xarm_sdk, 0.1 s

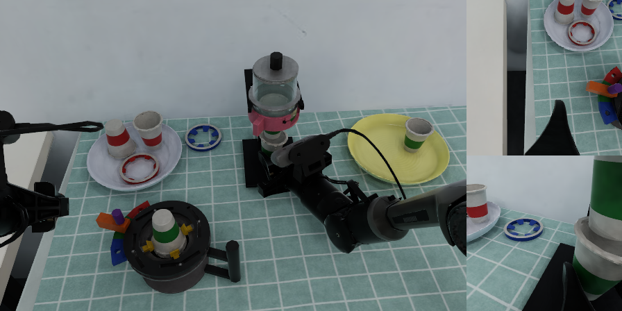R 521 4 47, 85 50 -18, 51 -86 0, 36. L 309 321 190, 63 0 -77, 1 -100 1, 54. Camera 17 49 586, 68 4 -73, 1 -100 -4
right.set_servo_cartesian([520.5, 3.7, 47.4, 179.7, -79.5, 30.9])
right.set_gripper_position(308)
left.set_servo_cartesian([308.8, 320.7, 190.3, 179.3, -39.2, 0.8])
left.set_gripper_position(458)

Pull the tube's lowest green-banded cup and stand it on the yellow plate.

right.set_servo_cartesian([520.7, 4.4, 38.1, 181.1, -80.7, 30.0])
right.set_gripper_position(219)
left.set_gripper_position(463)
